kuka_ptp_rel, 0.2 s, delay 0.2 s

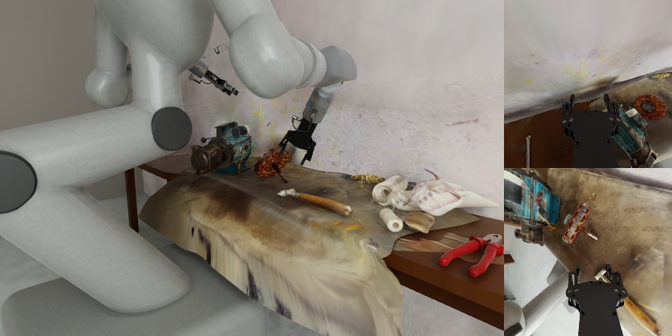R joints 10 30 -24 -92 13 68 46, 360 -127 112, 6 54 -84, 55 -72 -42, 61. L joints 4 16 -23 -115 11 53 -50, 472 340 297, 80 -21 -56, -25 -97 0, 69. Camera -341 -796 283, 62 76 -21, 78 -63 0

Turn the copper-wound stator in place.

R: PTP_REL {A1 -0.38, A2 -3.12, A3 1.61, A4 0.06, A5 21.81, A6 -0.17, A7 -20.61}
R: GRIP(65.6)
